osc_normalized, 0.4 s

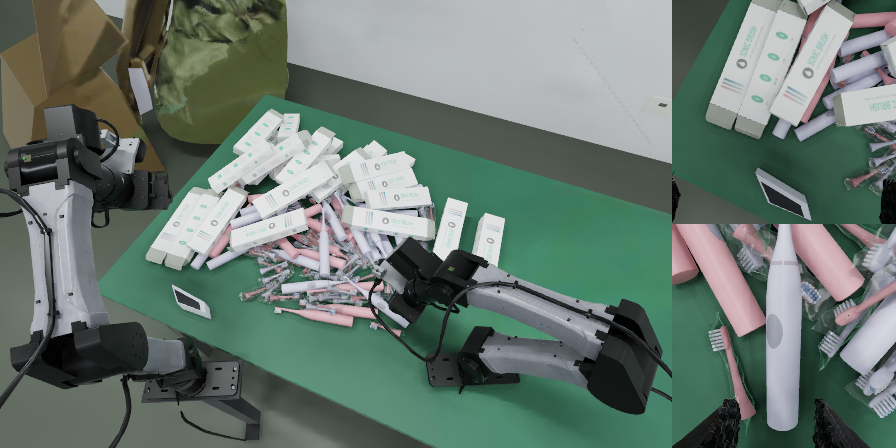R 134 -152 93, 18 24 -95, 78 -62 -1, 37. L 276 356 322, 47 -1 -88, 0 -100 2, 94. Camera -173 4 884, 56 -2 -83, -4 -100 0

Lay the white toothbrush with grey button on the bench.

[0.008, -0.005, -0.154, 0.004, -0.003, 0.000, 0.23, 0.000, 0.000, 0.000, 0.000, 0.000, 0.000, -1.00]
